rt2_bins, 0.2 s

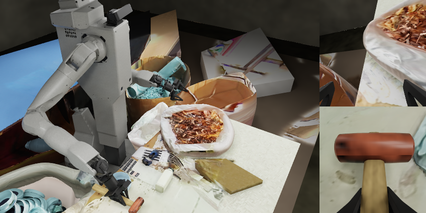R 433 -668 66, 63 -9 -77, -16 -99 -1, 29. L 453 252 120, 93 1 -36, -10 -95 -30, 89. Camera 886 -1454 1222, -28 78 -56, 94 34 0

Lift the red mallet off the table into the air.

0 128 136 135 133 128 133 255 127 125 129 123 128 124 55
